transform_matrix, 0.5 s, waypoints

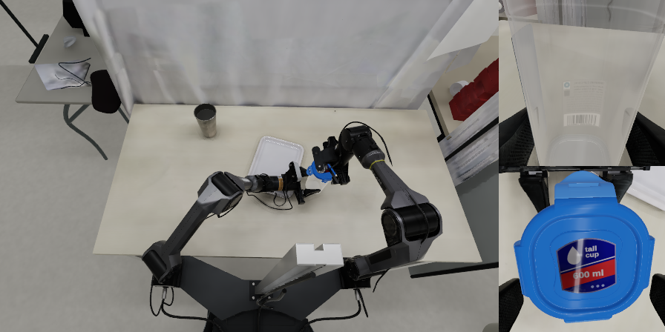R 317 -236 168, 7 1 -100, 99 13 7, 99. L 313 -204 54, 13 -97 -18, -99 -13 1, 65. Camera -89 48 969, 46 0 -89, 1 -100 1
right matrix: -0.134 0.989 0.071 0.317 0.991 0.133 0.011 -0.236 0.002 0.072 -0.997 0.168; gripper: 0.099
left matrix: 0.038 -0.991 0.127 0.313 -0.181 -0.132 -0.975 -0.204 0.983 0.014 -0.184 0.054; gripper: 0.065

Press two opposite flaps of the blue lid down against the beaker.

right matrix: 0.284 0.945 0.162 0.305 0.954 -0.295 0.047 -0.232 0.092 0.141 -0.986 0.198
left matrix: 0.039 -0.991 0.127 0.312 -0.181 -0.133 -0.975 -0.204 0.983 0.015 -0.184 0.054; gripper: 0.052
